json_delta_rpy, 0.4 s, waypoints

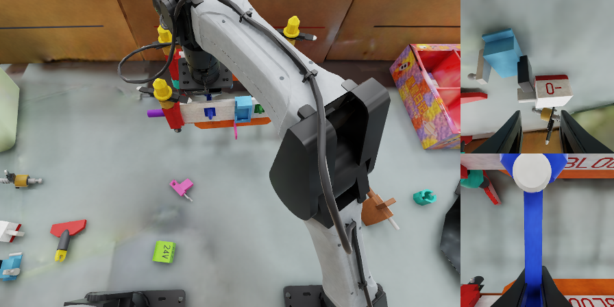R 434 45 143, 27 0 -96, 5 -100 1, 10. L 100 499 74, 52 6 -85, 7 99 11, 36. Camera 80 6 553, 43 -1 -90, -3 -100 0

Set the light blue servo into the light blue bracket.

{"right": {"position": {"x": -0.3, "y": -2.0, "z": 0.5}, "rotation": {"roll": -0.2, "pitch": 0.3, "yaw": -0.5}, "grip": 0.00}, "left": {"position": {"x": -18.7, "y": -8.1, "z": -6.2}, "rotation": {"roll": -5.5, "pitch": 1.4, "yaw": 3.8}, "grip": 0.37}}
